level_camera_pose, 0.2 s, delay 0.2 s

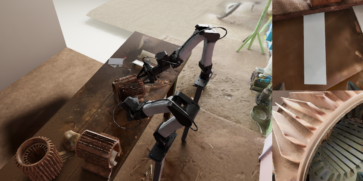R 22 950 942, -87 41 -28, 38 91 15, 68. L -22 1053 749, -13 80 59, 98 -1 22, 53. Camera 1093, -1 75 67, 100 1 0
R506738486413541472538591515068 L494763437487580559598499522053

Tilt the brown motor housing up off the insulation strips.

R503734485412538472535593514000 L494763437487580559597498523052
